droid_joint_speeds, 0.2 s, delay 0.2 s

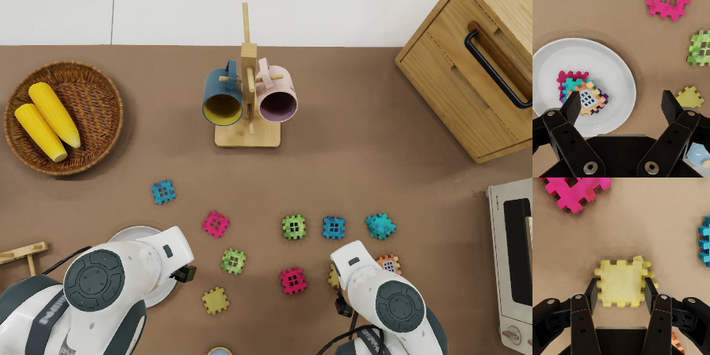R joints 2 -2 25 -150 3 149 -46, 380 -181 16, 0 2 -100, 95 -31 -1, 54. L joints -13 -8 -12 -139 -2 131 -3, 433 213 116, -1 2 -100, -32 -95 -2, 87. Camera 487 4 911, 15 -1 -99, -2 -100 1

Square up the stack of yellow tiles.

[0.00, 0.01, -0.02, 0.05, 0.00, -0.05, -0.59, 0.52, 0.00, 0.00, 0.00, 0.00, 0.00, 0.00, 0.00, 0.01]
